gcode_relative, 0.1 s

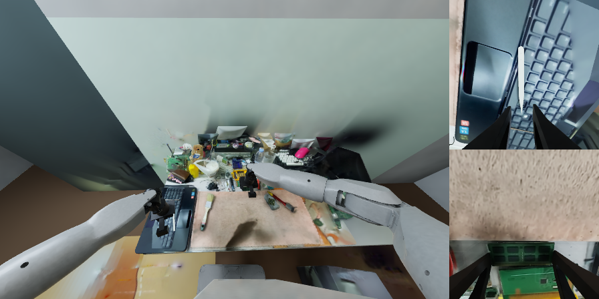R 555 -92 15, 0 0 -100, -7 100 0, 66. L 356 342 98, -1 -1 -100, -31 95 0, 24. Base. Camera 157 59 801, 69 0 -72, 0 -100 0

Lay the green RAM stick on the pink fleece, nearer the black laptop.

T1 G91 G1 X-7.0 Y4.7 Z14.9 A0.2 B0.3 C-1.5 S53.7
T2 G91 G1 X0.3 Y0.2 Z0.2 A0.0 B0.0 C0.0 S23.7
